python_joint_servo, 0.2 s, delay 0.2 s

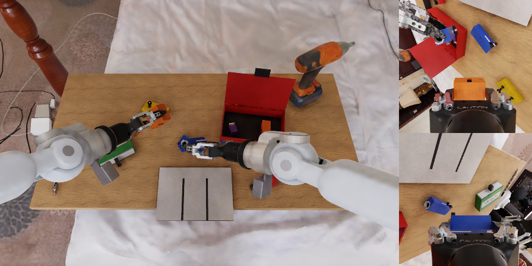R joints 36 41 -81 107 -47 14 -7, 521 37 268, 37 75 -55, -44 66 60, 80. L joints -67 -34 119 -111 17 4 0, 591 140 293, 70 -52 -49, -4 65 -76, 60. Camera 147 -7 987, 50 3 -87, 6 -100 -1
right.servo_j([0.621, 0.721, -1.410, 1.871, -0.824, 0.253, -0.123])
right.gripper.move(0.080)
left.servo_j([-1.176, -0.596, 2.085, -1.929, 0.301, 0.071, -0.009])
left.gripper.move(0.060)

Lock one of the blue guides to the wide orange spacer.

right.servo_j([0.641, 0.675, -1.438, 1.930, -1.006, 0.217, -0.091])
right.gripper.move(0.068)
left.servo_j([-1.101, -0.635, 1.989, -1.994, 0.154, 0.182, -0.041])
left.gripper.move(0.048)
